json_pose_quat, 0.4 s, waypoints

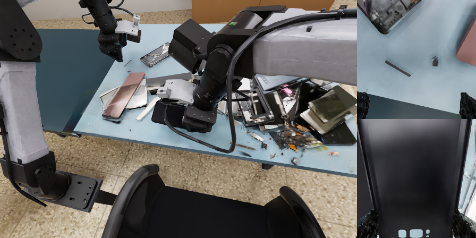R 228 71 73, 1 32 -95, 100 1 1, 68. L 469 377 82, 8 2 -100, -98 -19 -8, 82. Camera 1 17 452, 49 21 -85, 21 -97 -12
{"right": {"position": [0.228, 0.071, 0.073], "rotation": [0.112, -0.692, -0.702, -0.121], "gripper": 0.068}, "left": {"position": [0.469, 0.377, 0.082], "rotation": [0.032, -0.770, 0.637, -0.026], "gripper": 0.082}}

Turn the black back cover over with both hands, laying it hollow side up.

{"right": {"position": [0.222, 0.062, 0.055], "rotation": [0.087, -0.701, -0.703, -0.085], "gripper": 0.057}, "left": {"position": [0.458, 0.370, 0.063], "rotation": [-0.002, -0.755, 0.656, 0.004]}}
